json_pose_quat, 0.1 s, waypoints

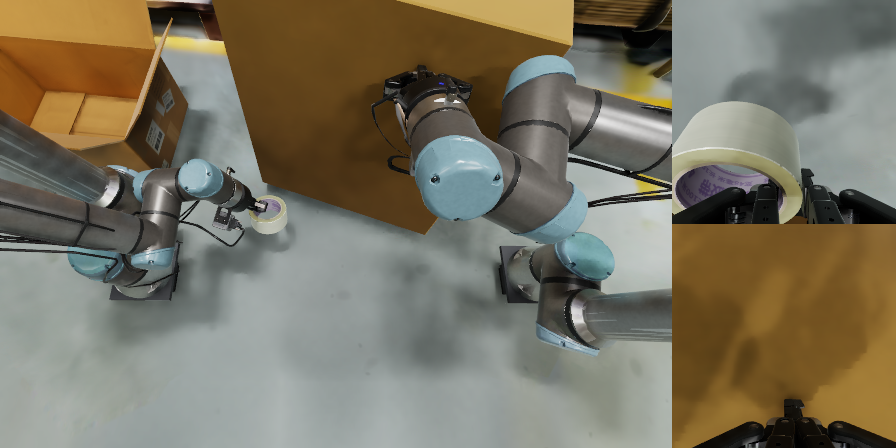R 219 -119 630, 88 -6 -48, 6 100 0, 0. L 185 246 138, 19 -16 -97, 31 95 -9, 20. Camera -196 19 1079, 33 -1 -94, 1 -100 1
{"right": {"position": [0.219, -0.119, 0.630], "rotation": [0.510, 0.026, 0.859, -0.018], "gripper": 0.000}, "left": {"position": [0.185, 0.246, 0.138], "rotation": [0.105, 0.150, 0.981, -0.064], "gripper": 0.020}}

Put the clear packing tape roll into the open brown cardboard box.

{"right": {"position": [0.204, -0.115, 0.622], "rotation": [0.515, 0.030, 0.856, -0.020]}, "left": {"position": [0.193, 0.267, 0.159], "rotation": [0.080, 0.144, 0.983, -0.078], "gripper": 0.000}}
